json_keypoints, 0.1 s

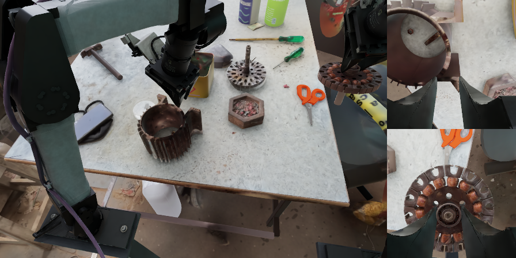R 368 -237 215, 46 9 -88, 18 -98 0, 30. L 299 142 143, 12 35 -93, 92 -38 -2, 28. Camera -86 6 564, 57 16 -81, 17 -98 -8
{"right": {"points": [313.2, -247.5, 321.5, 363.6, -212.3, 215.3, 372.9, -261.9, 215.3]}, "left": {"points": [285.0, 100.3, 254.8, 321.7, 133.2, 142.7, 276.9, 151.5, 143.9]}}

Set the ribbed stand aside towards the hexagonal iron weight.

{"right": {"points": [303.6, -250.6, 348.0, 366.6, -228.6, 247.7, 370.3, -248.2, 247.7]}, "left": {"points": [285.4, 97.9, 250.7, 322.0, 131.5, 138.9, 277.6, 149.1, 139.9]}}
